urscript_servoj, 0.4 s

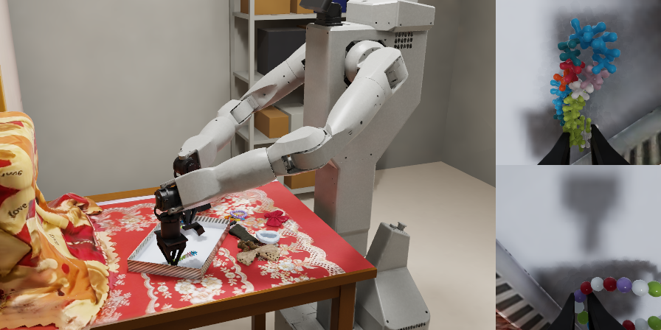R joints -52 -18 72 69 32 -22 80, 618 12 33, 0 0 -100, 90 43 0, 11. L joints 63 30 -84 -50 -42 -52 55, 724 248 28, -1 0 -100, -21 98 1, 17. Camera 1008 1700 875, -32 -88 -34, -94 34 0
servoj([-0.8996, -0.3131, 1.2564, 1.2021, 0.5624, -0.3834, 1.3963]) # right
rq_move(224) # right
servoj([1.1048, 0.5313, -1.4641, -0.8736, -0.7252, -0.9003, 0.9674]) # left
rq_move(208) # left

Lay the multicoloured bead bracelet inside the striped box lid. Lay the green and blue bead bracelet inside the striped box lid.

servoj([-0.9022, -0.3092, 1.2957, 1.1815, 0.5374, -0.3756, 1.3579]) # right
rq_move(255) # right
servoj([1.1255, 0.5185, -1.5176, -0.8516, -0.7069, -0.8853, 0.9360]) # left
rq_move(255) # left
